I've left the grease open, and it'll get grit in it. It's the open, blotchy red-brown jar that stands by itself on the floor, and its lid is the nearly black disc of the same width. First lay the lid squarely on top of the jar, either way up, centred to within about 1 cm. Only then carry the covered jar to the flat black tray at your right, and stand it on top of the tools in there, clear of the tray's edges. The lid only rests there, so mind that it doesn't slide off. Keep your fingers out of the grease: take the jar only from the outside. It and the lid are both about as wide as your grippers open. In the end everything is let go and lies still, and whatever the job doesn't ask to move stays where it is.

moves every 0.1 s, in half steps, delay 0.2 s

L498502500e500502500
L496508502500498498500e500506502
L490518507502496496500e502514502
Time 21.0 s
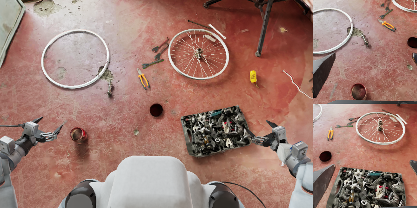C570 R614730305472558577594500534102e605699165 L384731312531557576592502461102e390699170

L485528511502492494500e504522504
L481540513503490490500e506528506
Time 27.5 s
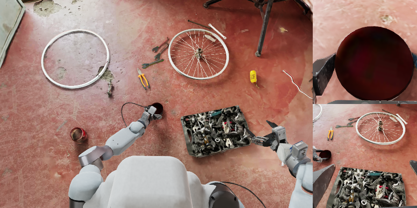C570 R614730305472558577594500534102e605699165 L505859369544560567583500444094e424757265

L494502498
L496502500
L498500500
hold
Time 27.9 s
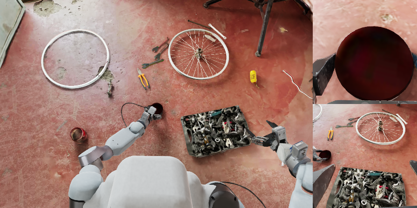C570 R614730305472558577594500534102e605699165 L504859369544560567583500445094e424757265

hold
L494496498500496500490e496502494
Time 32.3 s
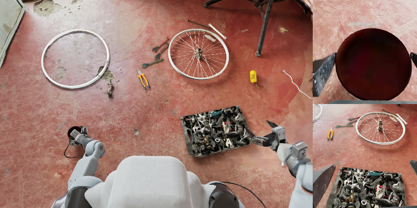C570 R614730305472558577594500534102e605699165 L367836319434560545557501582100e401749207

hold
hold
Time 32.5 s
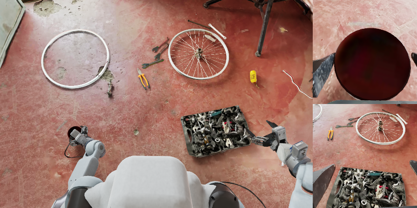C570 R614730305472558577594500534102e605699165 L367836319434560545557501582100e402749207

L511502491502500502500
L523504482
L532510476502500502500
L530508478504500504500
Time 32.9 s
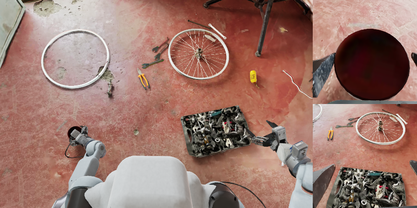C570 R614730305472558577594500534102e605699165 L369837318433559546556500583100e403749206

L529508480502500504500
L523508480500500504500
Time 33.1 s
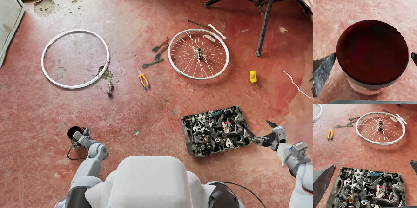C570 R614730305472558577594500534102e605699165 L371837317432557546556500583100e404749205

L517506485
L511506489
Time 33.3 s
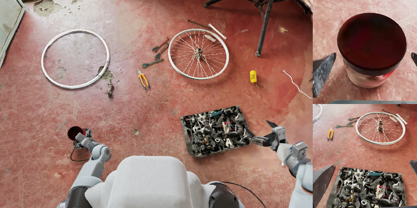C570 R614730305472558577594500534102e605699165 L374837315431555547556500583100e406750204

L509504491500500502500
L507502491
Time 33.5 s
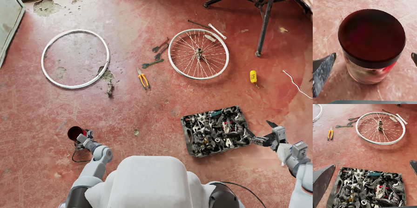C570 R614730305472558577594500534102e605699165 L376838313431555547556500583100e406750203

L511506489
L507502491502500502500
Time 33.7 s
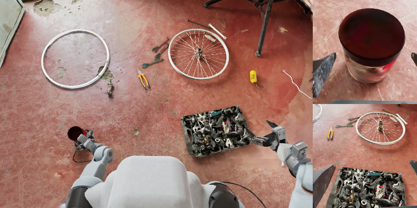C570 R614730305472558577594500534102e605699165 L376838313431554547556500583100e407750203

L509502491
L509506489
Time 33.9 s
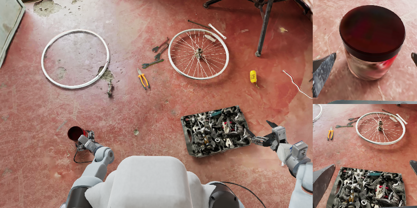C570 R614730305472558577594500534102e605699165 L377838313430553548556500583100e408750203

L507504491
L504502496
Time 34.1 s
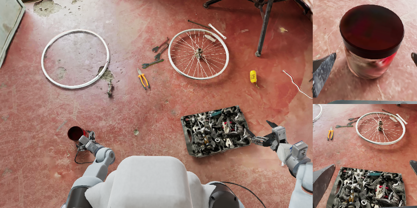C570 R614730305472558577594500534102e605699165 L378838312430553548556500583100e408750202

hold
hold
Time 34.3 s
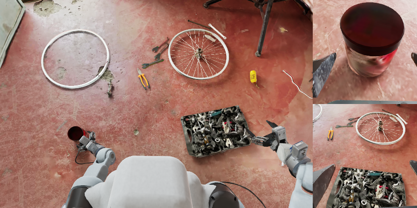C570 R614730305472558577594500534102e605699165 L378839311430553548556500583100e408750202

hold
L490508503
L481516509
L475518514
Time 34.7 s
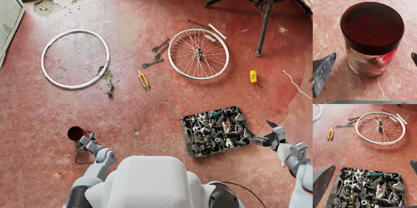C570 R614730305472558577594500534102e605699165 L378839311430553548557500582100e408751202

L471514516
L471514514
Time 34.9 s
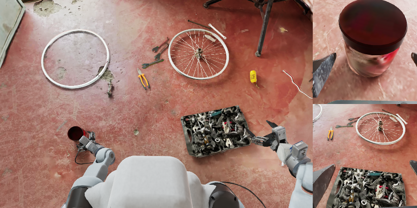C570 R614730305472558577594500534102e605699165 L376841313430554548557500582100e408751204

L471514514
L473514516
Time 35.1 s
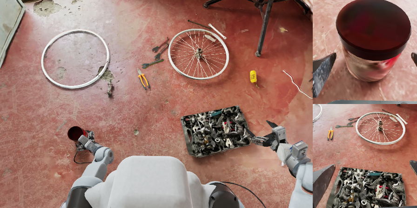C570 R614730305472558577594500534102e605699165 L374843314430554548557500582100e408752205

L473514516
L473514516
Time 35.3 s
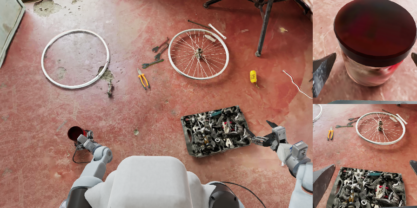C570 R614730305472558577594500534102e605699165 L372844315430554548557500582100e408752206

L475512512
L481508509
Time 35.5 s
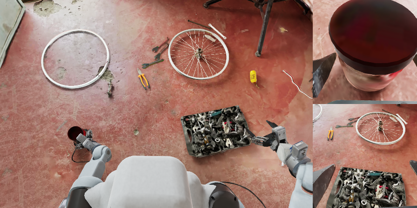C570 R614730305472558577594500534102e605699165 L370846317430554548557500582100e408753208

L486504505500500502495
L490502503500500500495
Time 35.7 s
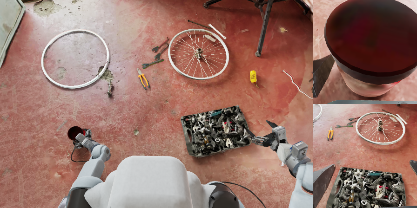C570 R614730305472558577594500534102e605699165 L369847318430554548557500582100e408753209

L492502501500500500489
L494502500500500500490
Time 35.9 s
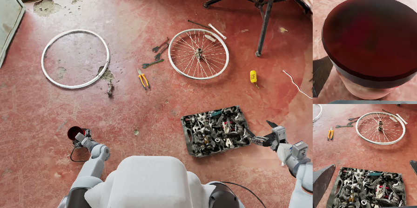C570 R614730305472558577594500534102e605699165 L368847318430553548557500582099e408753210

L494502500500500500460
L494502500500500500460
